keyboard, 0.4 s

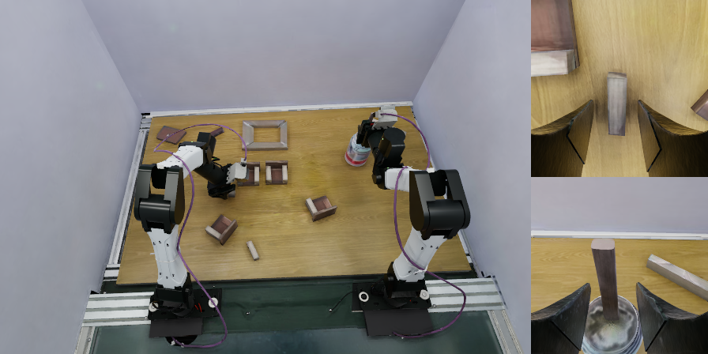R 325 801 703, -7 7 100, 100 -1 7, 46. L -159 947 537, 52 85 -1, -3 0 -100, 44. Camera 970, -2 85 53, 100 2 0

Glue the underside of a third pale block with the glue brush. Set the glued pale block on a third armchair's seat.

-
